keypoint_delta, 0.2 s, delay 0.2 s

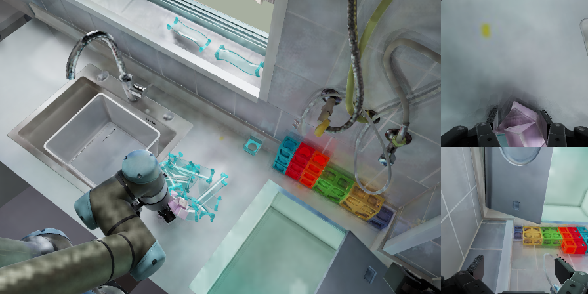R 316 527 40, 30 87 38, -82 3 57, 88. L -171 934 289, 0 100 0, -61 0 79, 53. Camera 1156, 0 88 47, 100 0 0

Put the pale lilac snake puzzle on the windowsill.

L506474489524501469476501532
